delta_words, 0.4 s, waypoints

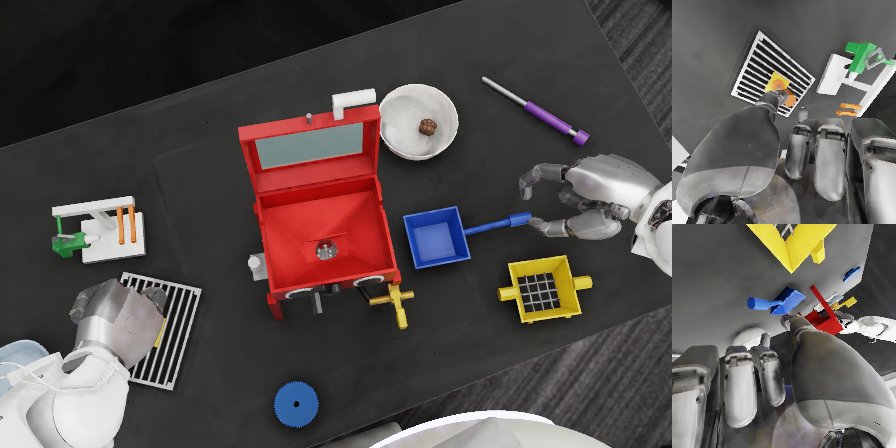R 274 876 308, -61 79 -6, 14 3 -99, 29, tips -52 -76 198, -46 -109 197, -24 -75 100, -4 -78 94, 14 -85 84. L -274 866 154, -40 87 29, 37 -14 92, 30, tips -47 77 197, -46 117 198, -22 76 100, -2 78 94, 15 87 84. Camera 964, 0 95 31, 100 0 0

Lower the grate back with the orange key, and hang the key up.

R right 0 tipaway 0 open 2i500500500l500500500 L right 1 down 23 near 2 tipaway 0 open 2t500501500i500500500
